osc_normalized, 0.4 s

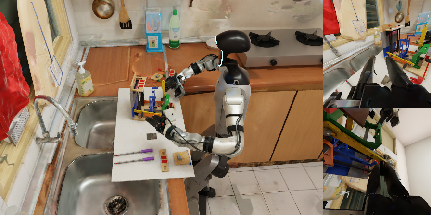R 310 -74 131, 34 88 33, -62 -6 78, 8. L 323 186 141, 78 -62 -5, -62 -77 -18, 23. Camera 143 1033 919, 12 -76 -64, -99 -16 0

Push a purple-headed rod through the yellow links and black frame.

[0.026, 0.003, -0.002, -0.006, 0.062, 0.003, 1.00, 0.000, 0.000, 0.000, 0.000, 0.000, 0.000, 0.36]
